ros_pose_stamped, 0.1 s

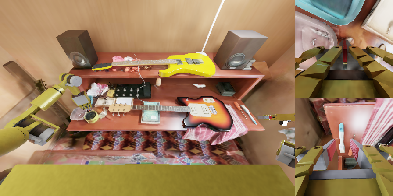R 449 -873 87, 49 0 -87, 1 100 1, 37. L 556 499 27, 0 0 -100, 45 -89 0, 0. Base. Head 0 49. Camera 62 0 752, 66 0 -75, 0 -100 0
right_pose: {position: {x: 0.4492, y: -0.8732, z: 0.0874}, orientation: {x: 0.003, y: 0.967, z: 0.003, w: 0.255}}
right_gripper: {position: 0.0367}
left_pose: {position: {x: 0.5561, y: 0.4985, z: 0.0271}, orientation: {x: -0.973, y: -0.230, z: -0.001, w: 0.000}}
left_gripper: {position: 0.0000}
base: {forward: 0.0000, left: 0.0000, turn_left: 0.000}
head: {pan: 0.000, tilt: 0.851}

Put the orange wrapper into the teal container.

right_pose: {position: {x: 0.4474, y: -0.8762, z: 0.1221}, orientation: {x: 0.002, y: 0.966, z: -0.002, w: 0.257}}
right_gripper: {position: 0.0383}
head: {pan: 0.000, tilt: 0.849}
